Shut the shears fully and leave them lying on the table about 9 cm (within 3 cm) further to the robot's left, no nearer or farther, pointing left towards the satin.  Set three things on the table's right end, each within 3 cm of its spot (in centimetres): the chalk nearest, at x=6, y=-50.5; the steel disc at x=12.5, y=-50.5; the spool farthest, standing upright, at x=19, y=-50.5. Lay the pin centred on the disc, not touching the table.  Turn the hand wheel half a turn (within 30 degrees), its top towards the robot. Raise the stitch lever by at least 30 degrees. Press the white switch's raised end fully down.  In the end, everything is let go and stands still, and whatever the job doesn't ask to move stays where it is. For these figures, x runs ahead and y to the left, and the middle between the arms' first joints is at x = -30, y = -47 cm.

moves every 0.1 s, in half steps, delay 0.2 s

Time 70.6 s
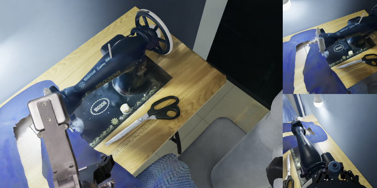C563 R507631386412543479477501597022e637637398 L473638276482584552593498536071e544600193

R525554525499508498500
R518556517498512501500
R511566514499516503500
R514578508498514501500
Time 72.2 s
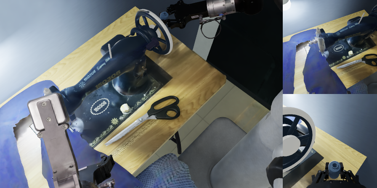C563 R514676398408538506507499600022e654648383 L473638276482584552593498536071e544600193

R500542496
R500524496
R501520497
R501520497
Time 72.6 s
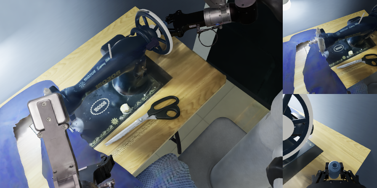C563 R515684397408539506507500600022e654650381 L473638276482584552593498536071e544600193

R502522496
R500518496
R500516496
R500516496
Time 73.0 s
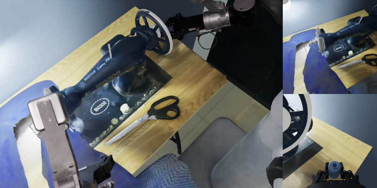C563 R515688398408539506507500600022e653650380 L473638276482584552593498536071e544600193

R500516496
R500512496
R501508497499500498530
R499504498500500500530
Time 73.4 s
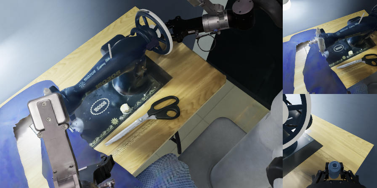C563 R515690397408539506507500600022e653651380 L473638276482584552593498536071e544600193

R498502497500500500522
R498500497500500500505
R501500497
hold
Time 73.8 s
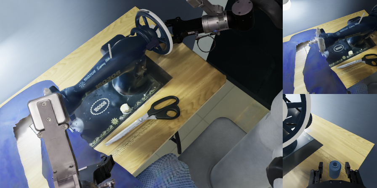C563 R515691397408539507507500600051e653651379 L473638276482584552593498536071e544600193

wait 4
R501494497498498501500e502502496
R509476492498496501500e512506485
R524456490496496500500e523510469
R540440492496496500500e536512455
R558434502497498499500e544512445
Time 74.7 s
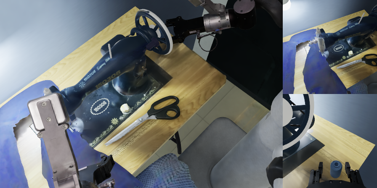C563 R517686396408539504504501600051e656652376 L473638276482584552593498536071e544600193

R576436512500500496500e548508440
R587444520500504493500e548504440
R586454522501506490500e542500446
R575468520501506490500e535498458
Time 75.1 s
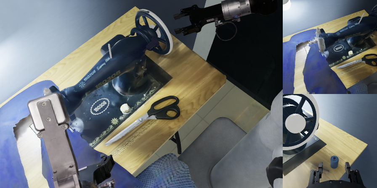C563 R531674397410543503503501600051e664653367 L473638276482584552593498536071e544600193

R548480513501506495500e523496472
R519494505e511498487
R504500500
hold
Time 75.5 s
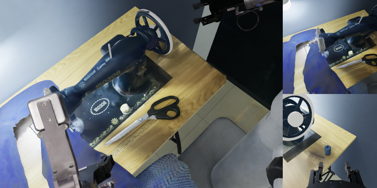C563 R541670400412547506507499600051e669653360 L473638276482584552593498536071e544601193

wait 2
L495500499e498504501
L478504499505496501500e497514502
L455508499512492504500e493526504
L436512499518488506500e489538509
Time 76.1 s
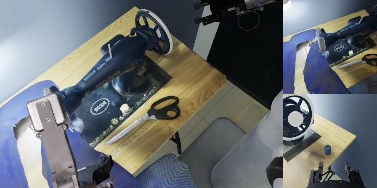C563 R541670400412547506507500600051e669653360 L471639276481583552593498537071e543602193

L419520498519484505500e482550513
L408530500522484505500e474556518
L398540501523482507500e471560525
L393550505522480505500e465562531
